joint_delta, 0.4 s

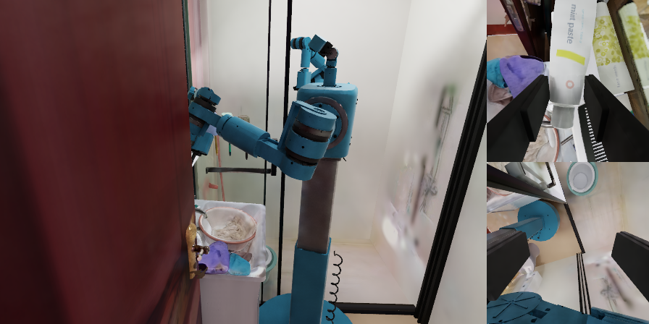R joints -124 -23 -5 115 -45 118 62, 184 -486 559, 0 5 -100, -3 -100 -5, 72. L joints -16 105 25 -44 85 -108 28, 519 186 373, 9 59 -80, 97 13 20, 31. Camera -120 1132 795, 35 -87 -34, -93 -37 0

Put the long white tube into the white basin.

L491514392389511480580483
